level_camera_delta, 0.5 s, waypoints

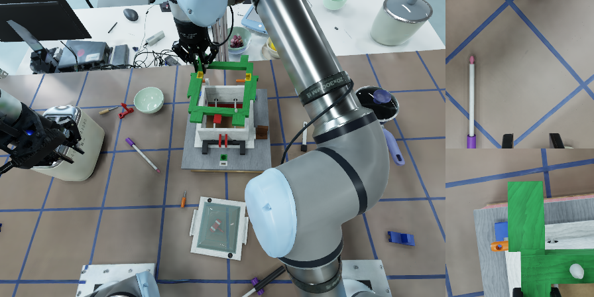R -97 480 493, 1 100 0, 99 0 -13, 20. L -404 461 203, 0 100 0, -63 0 -77, 28. Camera 795, -5 91 41, 100 6 0

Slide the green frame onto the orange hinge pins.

R448547479500490500480 L500500500500500500499
